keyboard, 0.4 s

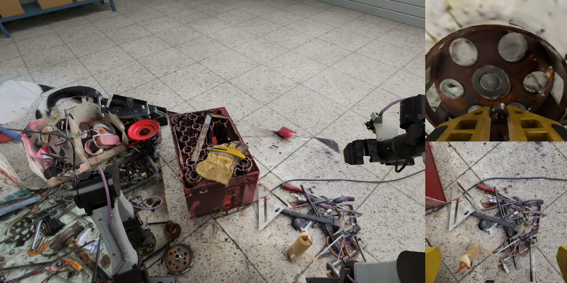R 433 518 406, 0 88 48, 100 0 0, 94. L -304 980 314, 1 100 -2, 97 0 22, 13. Camera 1007, -1 74 67, 100 2 0

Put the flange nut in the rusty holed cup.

L> x13
